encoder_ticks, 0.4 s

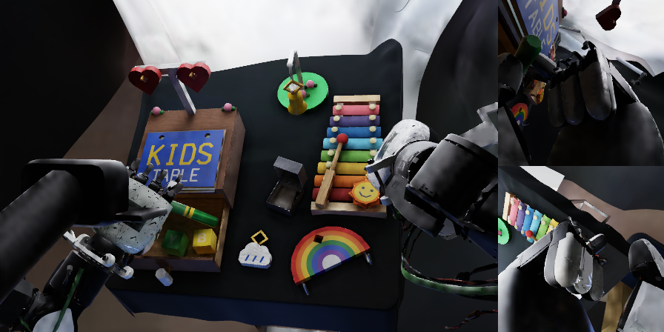R joints -7 -27 28 -29 -43 -64, 320 -266 127, -16 -39 -91, -82 -46 34, 32, tips 12 96 75, 12 39 80, 17 73 10, 36 72 1, 51 71 -11. L joints 70 -60 30 161 91 -49, 347 141 90, 41 -38 -83, 71 -43 55, 12, tips 39 -89 71, 37 -49 73, 22 -73 14, 35 -72 0, 48 -70 -14. Camera -5 -194 724, 53 26 -80, 14 -97 -22
1964,1738,2362,1722,1554,1317,32,12,96,75,12,39,80,17,73,10,36,72,1,51,71,-11,2846,1360,2395,3880,3082,1486,12,39,-89,71,37,-49,73,22,-73,14,35,-72,0,48,-70,-14

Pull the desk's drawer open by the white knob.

1964,1738,2362,1722,1554,1317,37,12,96,75,12,39,80,17,73,10,36,72,1,51,71,-11,2881,1320,2457,3904,3103,1453,24,39,-90,71,37,-49,73,22,-73,14,35,-72,0,48,-70,-14
